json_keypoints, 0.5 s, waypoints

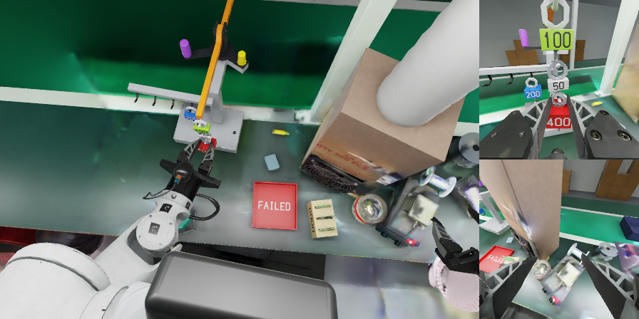R 259 -411 254, 77 29 -57, 37 -93 2, 82. L 348 142 164, 96 -15 -23, -15 -99 -1, 27. Camera 107 6 907, 27 5 -96, 20 -98 0
{"right": {"points": [167.4, -446.3, 322.3, 240.4, -363.7, 252.5, 278.2, -458.6, 254.6]}, "left": {"points": [232.1, 159.4, 192.0, 344.0, 118.5, 164.2, 351.2, 164.9, 164.8]}}

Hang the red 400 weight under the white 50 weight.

{"left": {"points": [240.5, 158.5, 163.9, 354.3, 130.8, 135.9, 357.4, 150.6, 136.1]}}
